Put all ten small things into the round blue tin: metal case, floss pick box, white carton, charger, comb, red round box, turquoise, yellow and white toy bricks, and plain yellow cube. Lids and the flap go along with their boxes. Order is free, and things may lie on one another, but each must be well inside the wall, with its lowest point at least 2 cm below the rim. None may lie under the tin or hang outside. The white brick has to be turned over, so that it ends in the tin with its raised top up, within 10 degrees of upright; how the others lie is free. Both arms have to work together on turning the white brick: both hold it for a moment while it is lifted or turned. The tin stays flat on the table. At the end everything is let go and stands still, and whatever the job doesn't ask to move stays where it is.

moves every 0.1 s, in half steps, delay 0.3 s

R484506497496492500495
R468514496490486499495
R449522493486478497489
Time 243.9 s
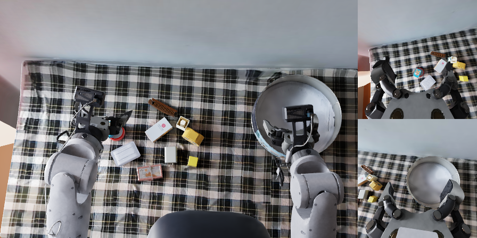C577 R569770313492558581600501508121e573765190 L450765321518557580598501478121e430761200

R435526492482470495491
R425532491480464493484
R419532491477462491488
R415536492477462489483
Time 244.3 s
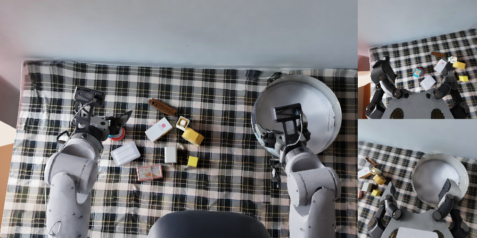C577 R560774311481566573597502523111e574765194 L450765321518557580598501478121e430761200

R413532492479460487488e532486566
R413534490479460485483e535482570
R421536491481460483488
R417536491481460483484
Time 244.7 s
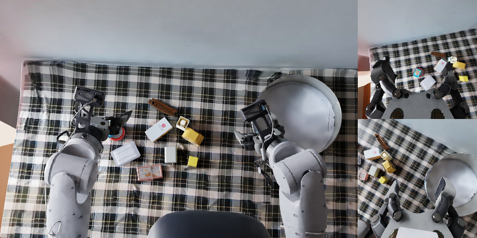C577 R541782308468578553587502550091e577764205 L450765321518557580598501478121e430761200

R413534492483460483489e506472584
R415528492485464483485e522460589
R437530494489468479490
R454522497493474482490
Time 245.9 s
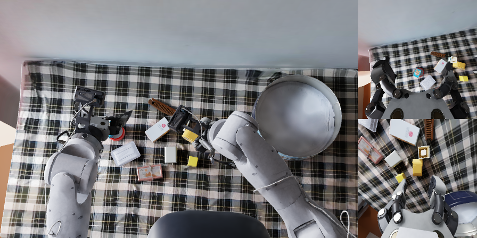C577 R512794304471594518553500585058e580752235 L450765321518557580598501478121e430761200

hold
R494522502
R488540507498502500500
R480562507e495492514
R475572510e491490517
R485562509
R486546507
R488524503
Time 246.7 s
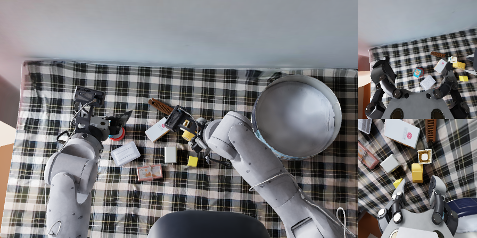C577 R509806306470594518553501585058e578752235 L450765321518557580598501478121e430761200

R494514500
R496506500500500500460e505492510
R496502498500498500460e507492510
R502498504502498498460
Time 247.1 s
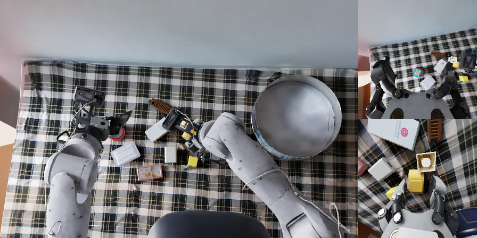C577 R507812307471594517554501584058e577752237 L450765321518557580598501478121e430761200

R502500502500500500467
R500500500500500500467
R500500500500500500467
hold
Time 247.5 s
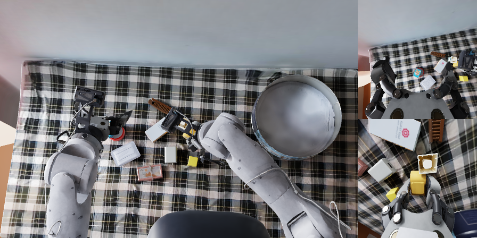C577 R507812307471594517553501585034e578751238 L450765321518557580598501478121e430761200

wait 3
R498476502
R498452502
R508420505502498502490
R524404504502494502490
R565406506504480500490e576452521
R596416504504468500490e599436516
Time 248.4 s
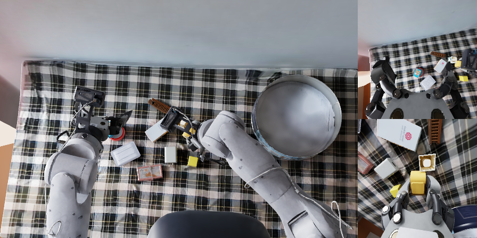C577 R507804306471594516552502585034e581748239 L450765321518557580598501478121e430761200

R635446509504464496490
R641468505502462498490
R645486504502464498490
R647494504502464498490e583434479
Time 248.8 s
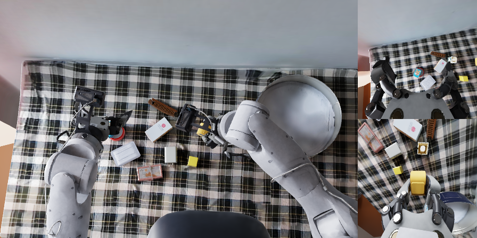C577 R523788305467594510531501595034e594740240 L450765321518557580598501478121e430761200

R644502500500462498490e594376496
R662504499499464492490
R613502505501480492490
R626528500502474494490e507312540
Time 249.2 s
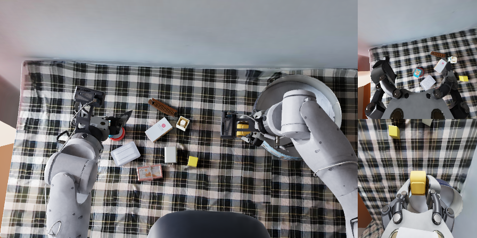C577 R548787305463593500500500600034e609725238 L450765321518557580598501478121e430761200

R662556499499468492490e486358537
R646586496497472492490e472424538
R620606492497478492490e463474541
R584598490495486492490e462500537
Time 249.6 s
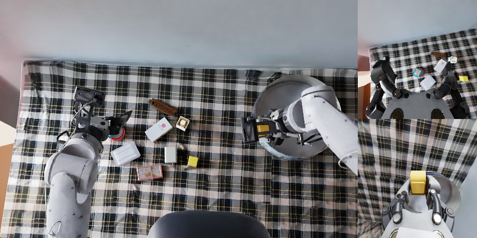C577 R559791306463593497487498599034e615703244 L450765321518557580598501478121e430761200

R543574489495492492490
R508538497
R498520498
R500510500500500500514e489494511
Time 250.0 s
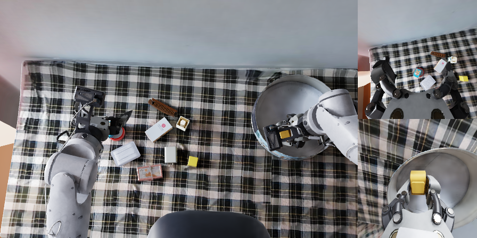C577 R575807305467594492477500597034e610698249 L450765321518557580598501478121e430761200

R498506500500500500514e491490509
R502500502500500498512
hold
hold
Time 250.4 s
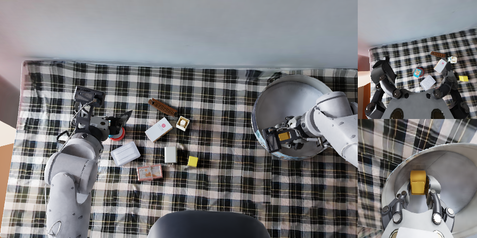C577 R575810304467594492477500597043e608700251 L450765321518557580598501478121e430761200

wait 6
R500480498 L518510497492502503494
R500458498 L538520496484504503494
R502428500 L566532494474508506484
R506408502e515432483 L582540491466510508487
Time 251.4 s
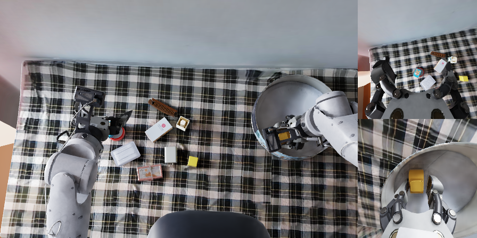C577 R574809305468594492477501597046e608697251 L451766321517559579598501478119e431761202

R519400509e513428483 L602544489461512511478
R535402512 L610548491459514511484
R537426512 L614548491459516513476e356416684
R533448510 L596552490459516521484e356364718
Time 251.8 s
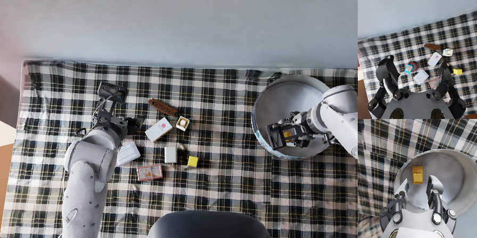C577 R576793305467594491477501597046e611688248 L465775318517578561596501472098e430758216

R520476503 L574556491460516529479e450368686
R508492503 L566550498464514528486e533398640
Re479476513 L556532502475510518486
Re473470516 L548522501483506511492
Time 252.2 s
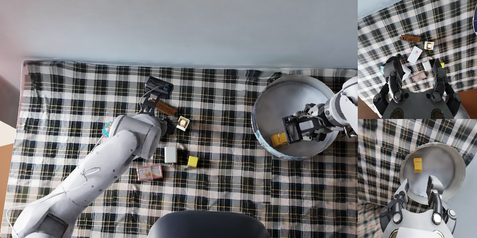C577 R582781307467594492478500597046e611680246 L489786314516594531593497463071e420745244

R506498498 L526514498490502507500
L506504502
hold
hold
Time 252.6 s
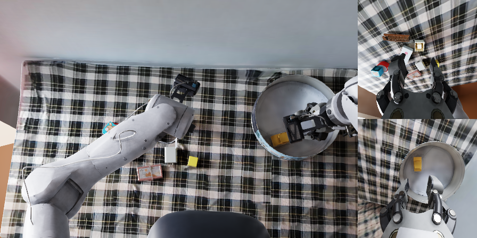C577 R582781306468594492477501597046e609677247 L499792313508598517591500459057e427734260

hold
hold
hold
hold
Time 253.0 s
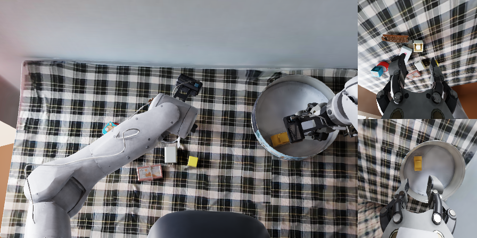C577 R582781306468594492477500597046e609676247 L499792313508598517591500459057e428734260

hold
L502518506
L503538510
L509562509498502500500
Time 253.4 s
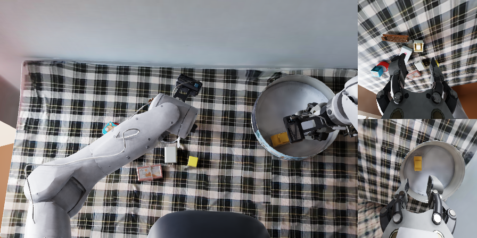C577 R582781306468594492477500597046e609676247 L499792313508598517591500459057e429734260

L511574511498504500500e520502503
L511564507e516496507
L503544510
L506524506
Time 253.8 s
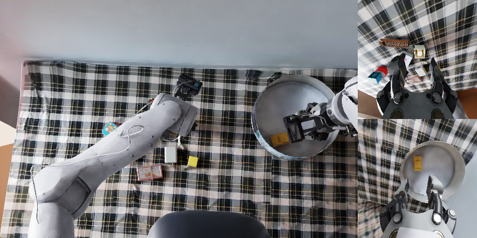C577 R582781306467594492477500597046e609676247 L500803316508598517591499458057e431735260

L504514498
L504508496500502500460
L504504498500502500460e498494504
L504502500500502498460e498494504
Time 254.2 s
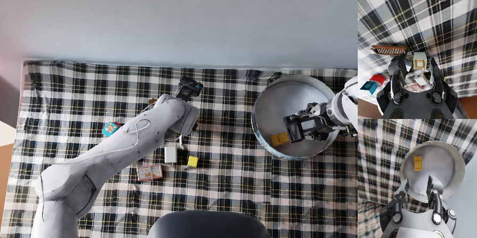C577 R582781306467594492477500597046e609676247 L500809318507598517591501458057e434735260

L500500500500500500468
L500500500500500500469
L502500500500500500469
hold
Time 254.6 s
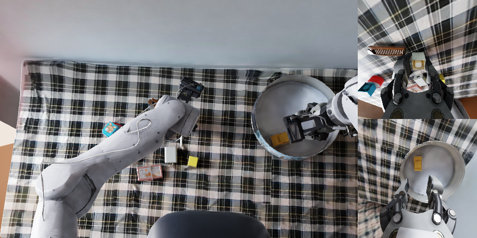C577 R582781306467594492477500597046e609676247 L500809317507598517590500457033e433735261

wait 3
R487482493500498502500 L502476496
R477464483 L504454494502500498490
R456440473499502510500 L506418494506500494490
R439428462495506520500e500442470 L501396488508500493490
R436446468494512532500e501464480 L507394486519496481490e430472501
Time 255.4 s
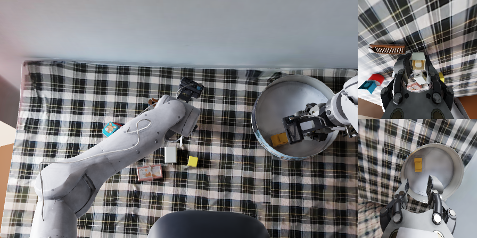C577 R579778305467594492476500597046e609673246 L501805316508598517590500457033e431733261

R442470478493514541500 L511406481528492468490e414492478
R445490484491516547500 L506440474525494460490
R447498487493518547500e518534499 L510464471519496455490
R449500489495518546506e514534501 L506478472511496451490
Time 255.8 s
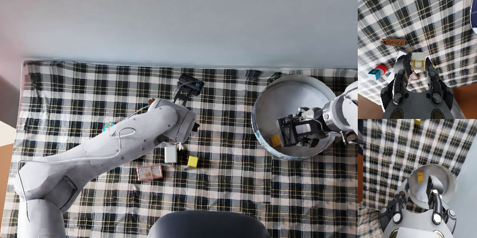C577 R565767299446583491483500599046e611668242 L502785314520594529592493460033e420732259

R451504485495516546506 L506478474505496450490
R449504485495516548505 L505478478497498450490
R447502485497516548500 L505478478493500450490
R447502487499516548500 L501478482489502453490
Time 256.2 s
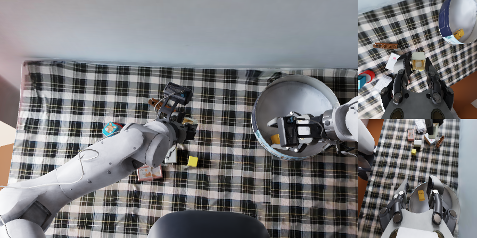C577 R554765297419559497496499600051e615676241 L506778309550577539585465460033e407739245

R449502485499516548500 L501482482485504455490
R449502485501516548500 L499482488481504457490e505526452
R447502485501516548500 L499484486477508457490e513526461
R447504483503516548506 L503482486473510458490
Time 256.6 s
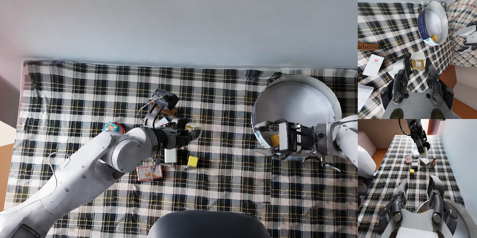C577 R542764295404527508508499600052e617688241 L508772304576557531565435461033e403744232

R445506484505514548506 L501484488471510462490
R449506483505512544505 L501484488470514466490
R451506485505512540500e478592499 L503484488468516468490
R459506489504510532500e483582489 L503482492468516472490
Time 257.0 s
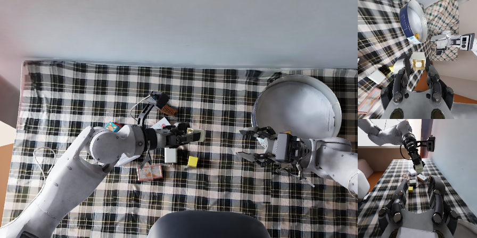C577 R532762293402491520520499598057e616702242 L510768300592535515538412471033e405748227

R469504492504510526500 L504484494470516474490
R486504495503504512500 L502486498477514479490
R494504496 L502490498481510487490
Re505512488 L502492500489506493490
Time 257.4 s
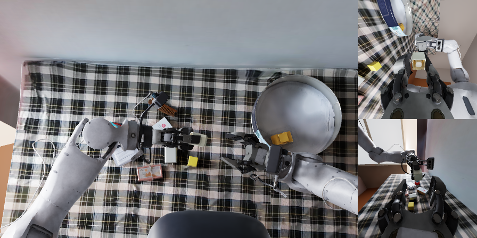C577 R524762291409467526528500596058e612716243 L511764296599515496515402490033e410750229

Re507512487
R504502504
R504502502
hold
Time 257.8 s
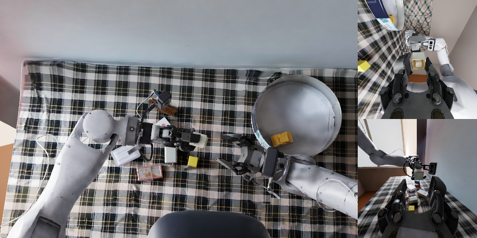C577 R522763291410466526527500596058e611719242 L511763296599508491508400498033e413751232

hold
hold
hold
hold
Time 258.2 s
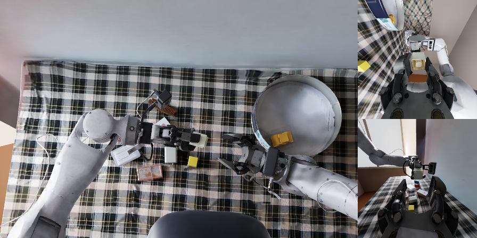C577 R523763291410466526528500596058e611720242 L511763296599508491508400498033e413750232

R486500503
R474500508
R459496511
R449494513e486522501
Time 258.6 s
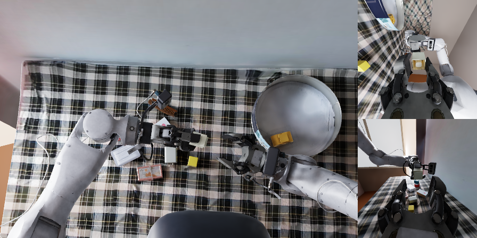C577 R522763291410466526528500596058e611720242 L511763296599508491508400498033e413750232

R451492513e488524499
R459492513
R468496508
R474496506
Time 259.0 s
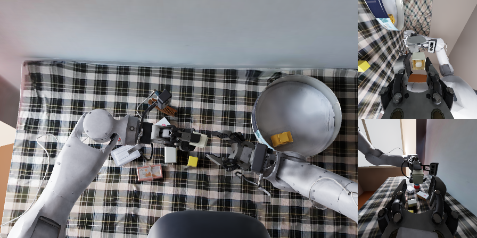C577 R514762294410466526528500596058e608723243 L511763296599508491508400498033e414750232

R486498503498502500460
R494498500498502500460
R498498500500500502460
R500500502500500502468
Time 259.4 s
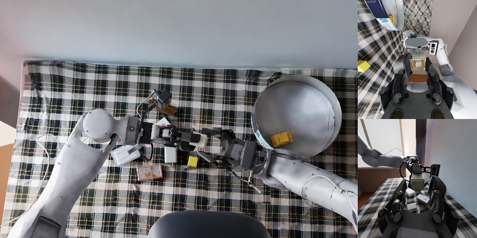C577 R509762295410466527528501596047e606724244 L511763296599508491508400498033e414750232

R500500502500500500468
R500500502500500500468
hold
hold
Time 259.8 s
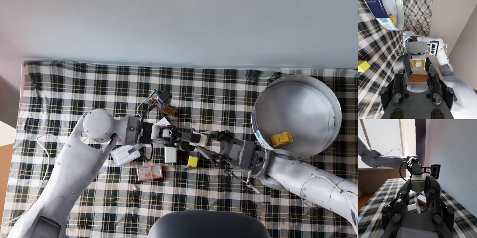C577 R509762295410466527528501596033e606724244 L511763296599508490508400498033e414751232

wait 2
R500500500499500492490 L498500500500500494490
R500500500497500484490 L498500498497498486490
R502498500492500474490 L500500498492500476490
R504500500490500471490 L500502498490500471490
R506498500494500474490 L502500498490500475490
R504498500495500480490 L502500498493500480490e511500507
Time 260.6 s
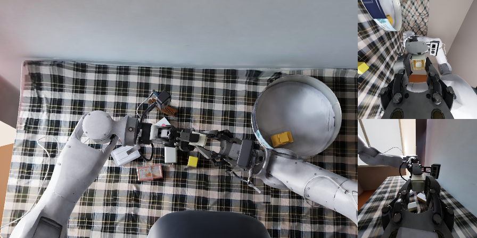C577 R508762295407477527528501596033e609720243 L510763296600499491499400500033e415752232

R504498500497500490490 L500500500495500488529e501496510
R504498500 L502502500498502498529
L500502500500500500524
L500502500500500500506
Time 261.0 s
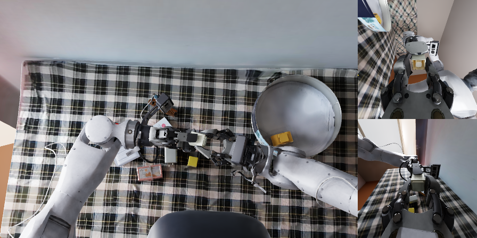C577 R508762295404491528528501596033e614714242 L510762296598483492484401505036e419753232

hold
hold
hold
hold
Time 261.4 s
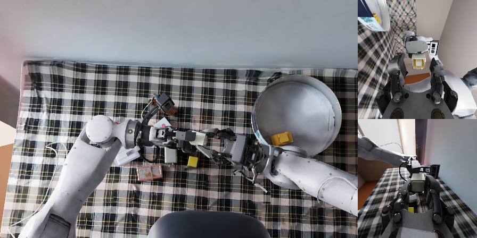C577 R508762295404491528528501596033e615713241 L510763296598483491484401505060e418752232

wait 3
R518498495 L480504505
R535496490500502498490 L459506511
R566496494497504490490 L423510523508492503500
R586496496495506484490 L400510531516484507500
R590506520492512472490 L392508527525474512500e420474467
R583518537487514461490 L397502519533468516500e413470452
R567516548487516459490e529470456 L408500510533468520500
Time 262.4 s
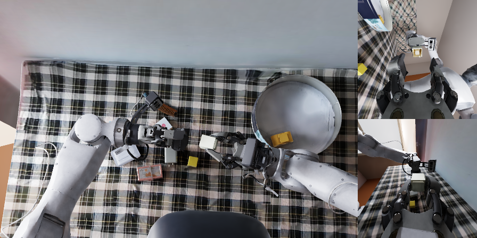C577 R520762293404498529529501596033e620708235 L497764299599486495486401499060e412750230

R557516550487516459490e518478469 L416498508531468520500
R551514549485514461490 L416496508532470522500
R549514549483514461490 L414496508532470524500
R547514549483514461490 L414496508532472526500
